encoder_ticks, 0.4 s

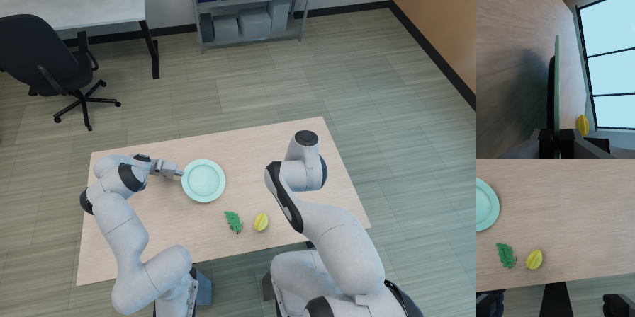R joints 1 -39 1 -158 0 120 46, 332 -239 445, 1 0 -100, 1 -100 0, 78. L joints 33 65 -16 -89 -42 104 112, 555 269 93, -15 -92 -36, -19 -33 92, 5. Camera -92 -20 1358, 50 -2 -87, -5 -100 -1
2061,1606,2057,248,2051,3413,2571,78,2421,2784,1866,1031,1566,3231,3322,5

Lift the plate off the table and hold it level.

2061,1606,2057,248,2051,3413,2571,78,2419,2774,1869,1023,1575,3232,3312,0
